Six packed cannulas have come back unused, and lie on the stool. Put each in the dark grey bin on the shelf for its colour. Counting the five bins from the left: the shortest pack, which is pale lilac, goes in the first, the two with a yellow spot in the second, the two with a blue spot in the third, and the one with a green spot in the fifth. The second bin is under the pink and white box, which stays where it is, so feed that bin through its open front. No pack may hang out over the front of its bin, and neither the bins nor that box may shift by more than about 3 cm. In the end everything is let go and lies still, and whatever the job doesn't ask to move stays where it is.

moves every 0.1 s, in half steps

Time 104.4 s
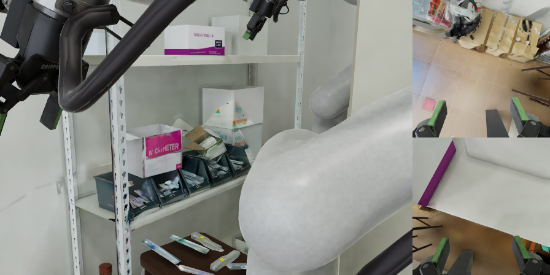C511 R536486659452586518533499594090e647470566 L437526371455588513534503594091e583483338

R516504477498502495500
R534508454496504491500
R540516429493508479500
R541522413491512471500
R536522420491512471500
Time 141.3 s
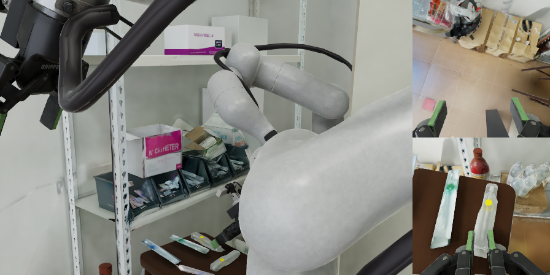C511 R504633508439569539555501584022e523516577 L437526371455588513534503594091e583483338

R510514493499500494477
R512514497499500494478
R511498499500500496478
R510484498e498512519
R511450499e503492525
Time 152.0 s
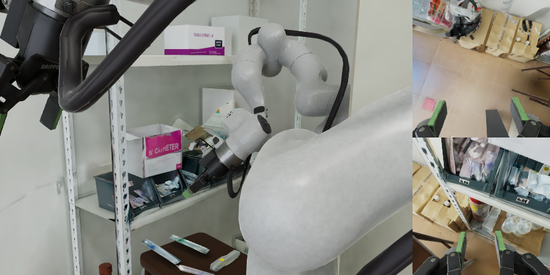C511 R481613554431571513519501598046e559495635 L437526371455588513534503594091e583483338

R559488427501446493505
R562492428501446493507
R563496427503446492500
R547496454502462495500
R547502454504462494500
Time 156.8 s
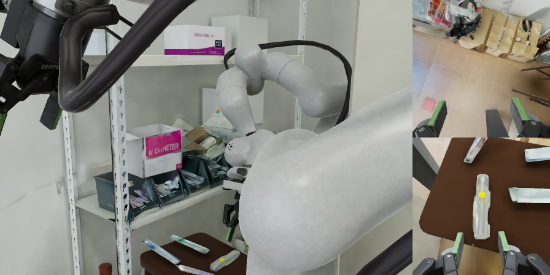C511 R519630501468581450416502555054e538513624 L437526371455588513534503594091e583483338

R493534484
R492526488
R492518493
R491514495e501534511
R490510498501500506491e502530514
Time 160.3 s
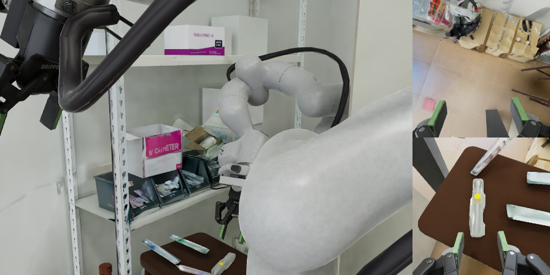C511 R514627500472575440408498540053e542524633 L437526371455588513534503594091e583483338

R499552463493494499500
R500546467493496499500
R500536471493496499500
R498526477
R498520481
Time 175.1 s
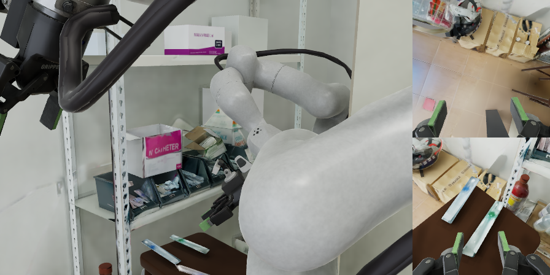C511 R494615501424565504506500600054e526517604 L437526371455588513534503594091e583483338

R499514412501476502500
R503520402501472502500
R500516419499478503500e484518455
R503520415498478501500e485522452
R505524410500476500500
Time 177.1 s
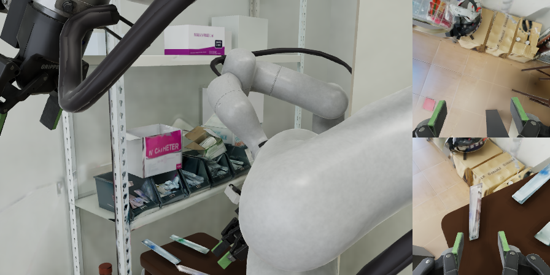C511 R504624469428566481475500597054e522520581 L437526371455588513534503594091e583483338

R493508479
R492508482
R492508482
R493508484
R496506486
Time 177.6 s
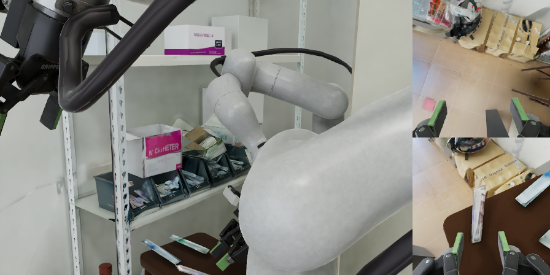C511 R503625467428566480473500596054e522521580 L437526371455588513534503594091e583483338

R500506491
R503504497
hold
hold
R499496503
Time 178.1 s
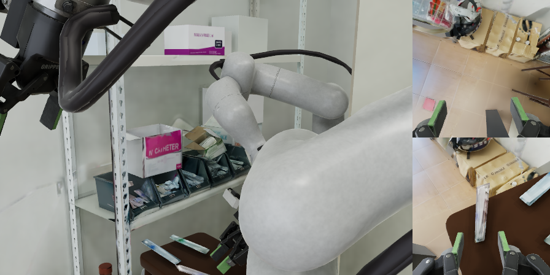C511 R503626466428566479472500596054e521523580 L437526371455588513534503594091e583483338

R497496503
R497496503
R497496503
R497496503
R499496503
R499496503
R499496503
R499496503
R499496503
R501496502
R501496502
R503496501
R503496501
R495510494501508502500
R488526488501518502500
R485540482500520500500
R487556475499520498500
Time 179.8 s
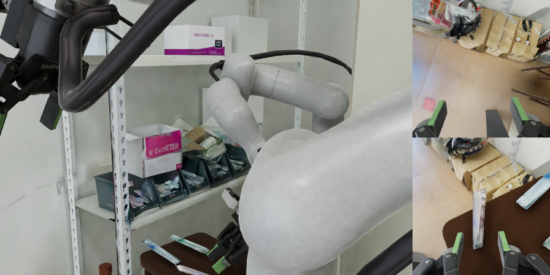C511 R500626466425564483477499597054e521524578 L437526371455588513534503594091e583483338

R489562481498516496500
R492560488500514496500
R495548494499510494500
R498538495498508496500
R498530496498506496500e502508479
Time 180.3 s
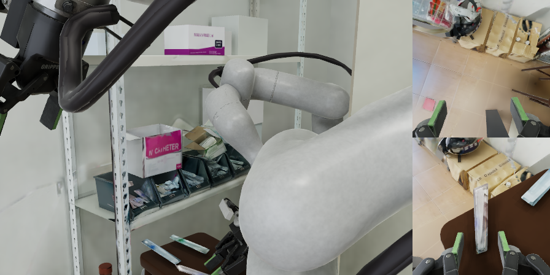C511 R499631464425565486482499598054e521529574 L437526371455588513534503594091e583483338

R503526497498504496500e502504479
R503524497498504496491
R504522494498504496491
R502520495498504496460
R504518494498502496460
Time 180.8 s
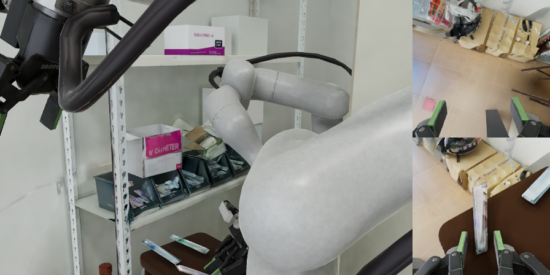C511 R498633464425565487483500599037e521529572 L437526371455588513534503594091e583483338

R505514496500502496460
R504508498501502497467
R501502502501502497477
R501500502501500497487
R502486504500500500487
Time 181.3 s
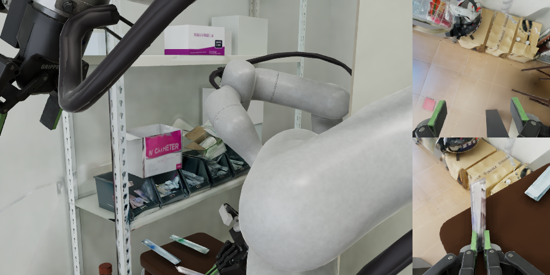C511 R499634463425565488484500599012e521529571 L437526371455588513534503594091e583483338

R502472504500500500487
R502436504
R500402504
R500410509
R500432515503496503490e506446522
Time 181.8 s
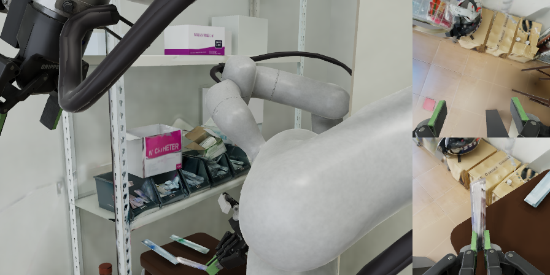C511 R499626461426567487485503599012e521525572 L437526371455588513534503594091e583483338

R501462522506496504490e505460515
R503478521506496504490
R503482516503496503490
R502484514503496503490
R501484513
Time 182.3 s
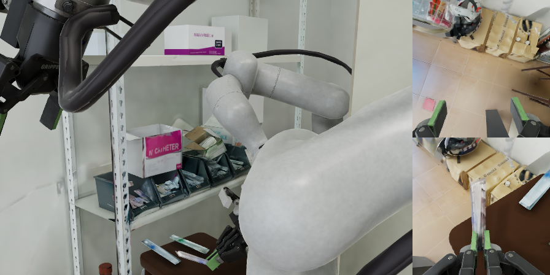C511 R499623463426566488484501599012e522522573 L437526371455588513534503594091e583483338

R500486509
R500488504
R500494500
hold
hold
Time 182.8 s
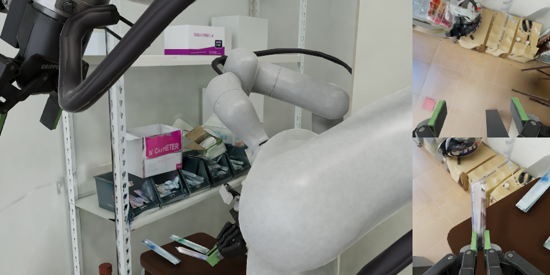C511 R499622464426566487483500599012e522520575 L437526371455588513534503594091e583483338

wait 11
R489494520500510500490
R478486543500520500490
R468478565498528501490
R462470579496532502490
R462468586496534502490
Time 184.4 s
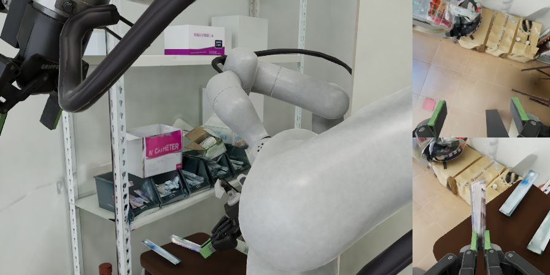C511 R494619472425566499497499600012e522519577 L437526371455588513534503594091e583483338

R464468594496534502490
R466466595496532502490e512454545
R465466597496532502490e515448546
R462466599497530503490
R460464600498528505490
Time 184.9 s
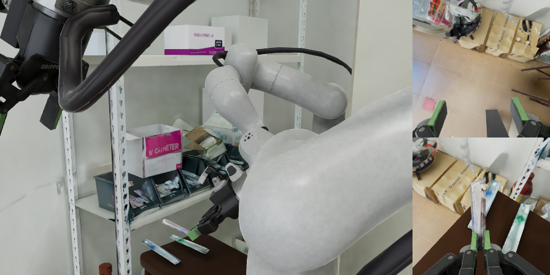C511 R486615488427567514518499598012e523516584 L437526371455588513534503594091e583483338

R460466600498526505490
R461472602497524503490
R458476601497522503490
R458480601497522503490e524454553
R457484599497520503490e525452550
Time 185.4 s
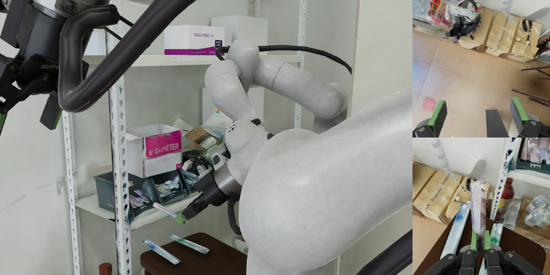C511 R477612505430567526534499594012e525512594 L437526371455588513534503594091e583483338

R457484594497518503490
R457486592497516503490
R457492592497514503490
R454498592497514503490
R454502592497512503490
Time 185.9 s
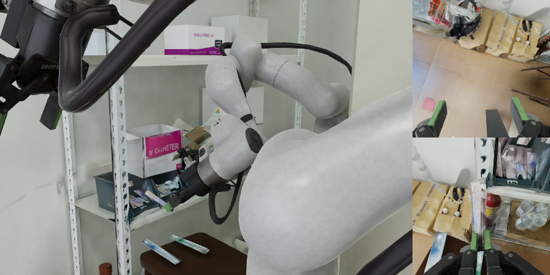C511 R468610521433566534545499589012e529509602 L437526371455588513534503594091e583483338

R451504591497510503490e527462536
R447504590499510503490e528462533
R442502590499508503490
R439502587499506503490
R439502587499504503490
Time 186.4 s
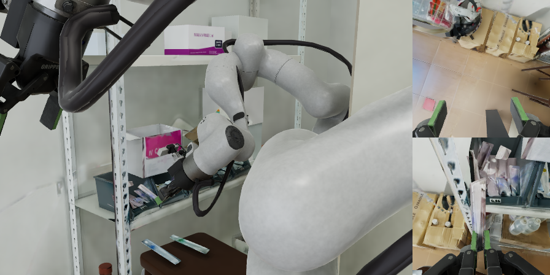C511 R460611535436566539552500586012e532506609 L437526371455588513534503594091e583483338

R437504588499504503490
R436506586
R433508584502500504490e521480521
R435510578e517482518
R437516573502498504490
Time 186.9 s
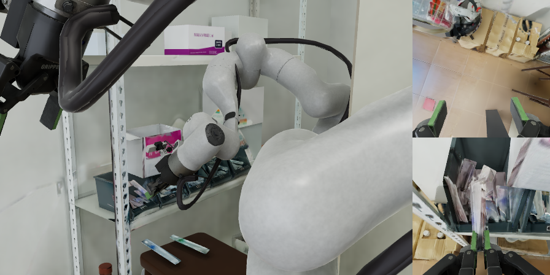C511 R449613552439567542557500582012e535505615 L437526371455588513534503594091e583483338

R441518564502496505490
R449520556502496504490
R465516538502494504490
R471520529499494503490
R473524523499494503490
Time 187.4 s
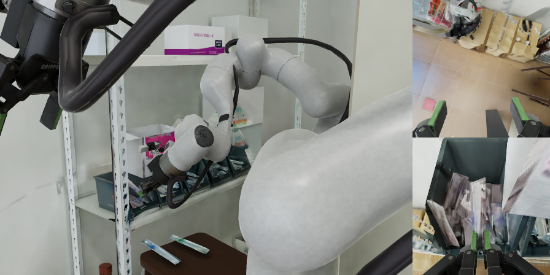C511 R442614560440567544558499581012e536506616 L437526371455588513534503594091e583483338

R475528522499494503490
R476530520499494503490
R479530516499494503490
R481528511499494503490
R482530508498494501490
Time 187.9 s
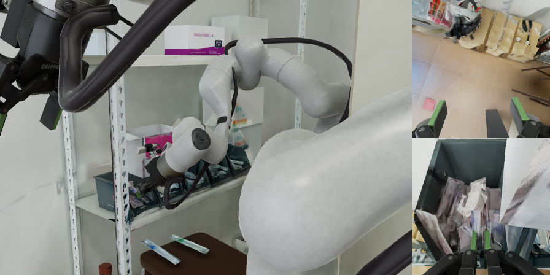C511 R440617563439566544559500581012e535507617 L437526371455588513534503594091e583483338

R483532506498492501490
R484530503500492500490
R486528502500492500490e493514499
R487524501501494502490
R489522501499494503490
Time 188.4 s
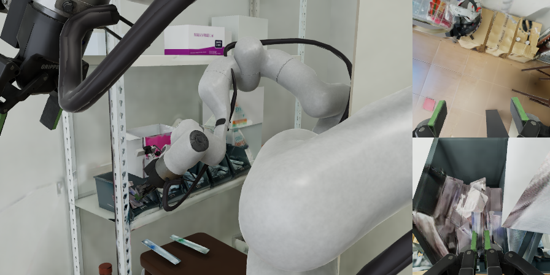C511 R438619564439566544558499581012e535508617 L437526371455588513534503594091e583483338

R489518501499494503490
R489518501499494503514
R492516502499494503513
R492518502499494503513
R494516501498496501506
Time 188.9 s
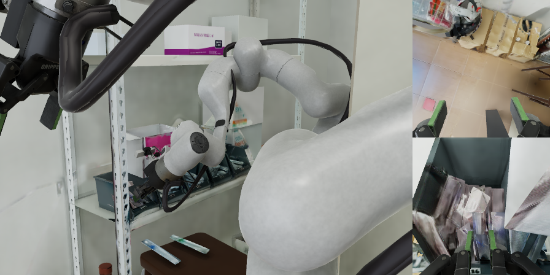C511 R438620564438566543557499582025e535509617 L437526371455588513534503594091e583483338

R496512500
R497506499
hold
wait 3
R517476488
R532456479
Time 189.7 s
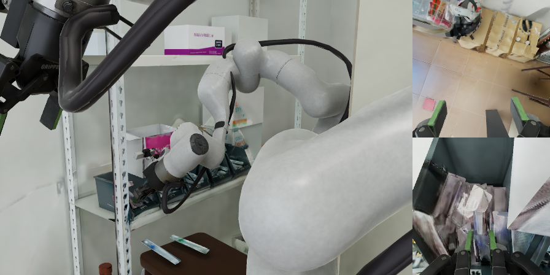C511 R437621563437566542556501583025e534509617 L437526371455588513534503594091e583483338

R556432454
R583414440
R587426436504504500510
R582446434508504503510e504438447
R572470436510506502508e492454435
